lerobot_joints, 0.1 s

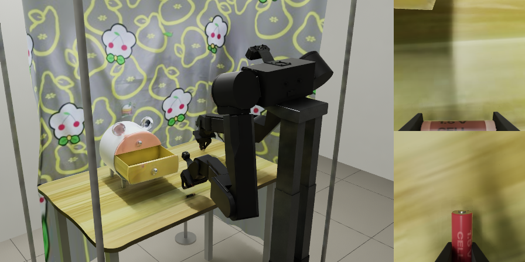R joints -39 -4 13 -45 -8 -33 66, 582 -164 52, 27 -12 -95, -36 -93 1, 13. L joints -15 -7 -18 108 3 15 -55, 313 144 52, 60 -6 -80, -8 -100 1, 50. Camera -940 1160 878, 72 -61 -34, -65 -76 0
{"right_j1.pos": -39.4, "right_j2.pos": -3.9, "right_j3.pos": 13.0, "right_j4.pos": -45.3, "right_j5.pos": -8.3, "right_j6.pos": -32.7, "right_j7.pos": 66.5, "right_grip.pos": 13, "left_j1.pos": -14.7, "left_j2.pos": -7.5, "left_j3.pos": -18.3, "left_j4.pos": 108.2, "left_j5.pos": 2.6, "left_j6.pos": 15.3, "left_j7.pos": -54.9, "left_grip.pos": 50}

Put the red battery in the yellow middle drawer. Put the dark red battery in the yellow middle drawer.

{"right_j1.pos": -39.5, "right_j2.pos": -3.9, "right_j3.pos": 13.3, "right_j4.pos": -46.0, "right_j5.pos": -9.2, "right_j6.pos": -32.7, "right_j7.pos": 66.4, "right_grip.pos": 0, "left_j1.pos": -15.5, "left_j2.pos": -8.1, "left_j3.pos": -18.4, "left_j4.pos": 109.4, "left_j5.pos": 1.6, "left_j6.pos": 15.4, "left_j7.pos": -55.1, "left_grip.pos": 41}
